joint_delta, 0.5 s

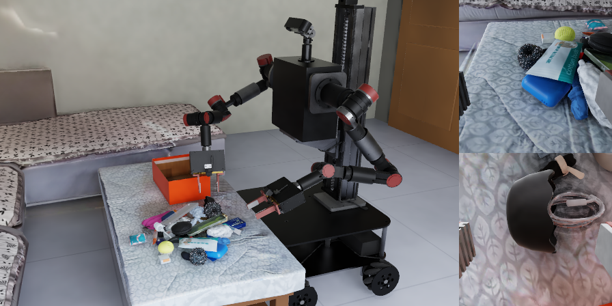R joints 160 -102 -143 -45 58 83 -33, 442 45 88, 7 37 -93, 98 -19 0, 67. L joints -49 -89 106 -141 28 34 -18, 389 401 156, 93 0 -36, -1 -100 -2, 70. Camera 943 1677 869, -32 -88 -34, -94 34 0

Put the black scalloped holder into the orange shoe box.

R469470541545438478483491
